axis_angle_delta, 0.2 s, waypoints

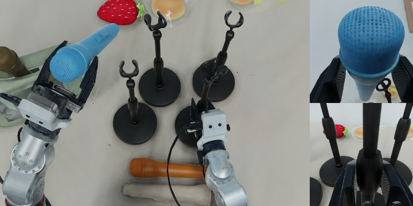R 393 -50 120, 96 24 -11, 24 -97 0, 24. L 337 166 408, 77 -43 47, -39 -90 -19, 48. Camera 59 35 903, 38 2 -92, 5 -100 0

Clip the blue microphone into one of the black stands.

right gripper: 0.0
left position: -3.1 -3.0 0.3; rotation: 0.07 -0.37 -0.93 17.8; gripper: 0.5
